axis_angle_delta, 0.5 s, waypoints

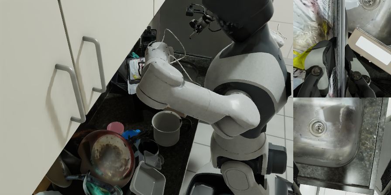R 318 -474 240, 65 14 -74, 21 -98 0, 121. L 397 -58 236, 34 -51 -79, -89 -45 -9, 6. Camera 39 899 1034, 27 -68 -68, -93 -36 -1

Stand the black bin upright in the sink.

right position: 0.0 0.0 0.0; rotation: 0.40 -0.34 -0.85 0.1
left position: -9.0 -10.9 1.1; rotation: -0.04 -0.07 -1.00 20.8; gripper: 0.0
